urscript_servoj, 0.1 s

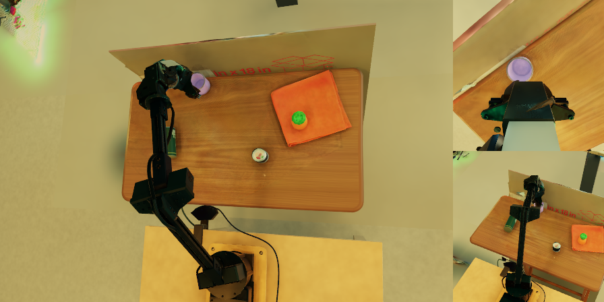R joints 16 33 -20 -5 71 52, 425 109 78, 10 -5 -99, -58 -82 -2, 25. Camera 145 -252 879, 15 31 -94, 4 -95 -30
servoj([0.2792, 0.5840, -0.3523, -0.0954, 1.2456, 0.9134])
rq_move(130)

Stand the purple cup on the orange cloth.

servoj([0.2431, 0.6151, -0.3975, -0.0888, 1.2453, 0.8636])
